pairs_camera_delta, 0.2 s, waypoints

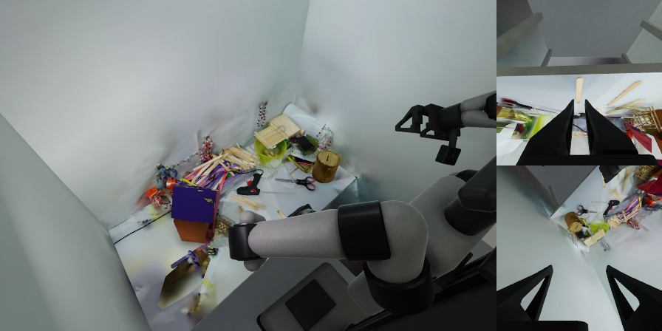R 444 -95 741, -35 16 92, -93 -14 -33, 89. L 162 206 1013, -29 25 92, -78 49 -38, 18. Camera 955, 1 -62 -78

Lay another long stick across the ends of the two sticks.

L: position x=-23 y=-40 z=-2 rotation rx=+0.2 ry=-1.5 rz=-3.4 grip=+1
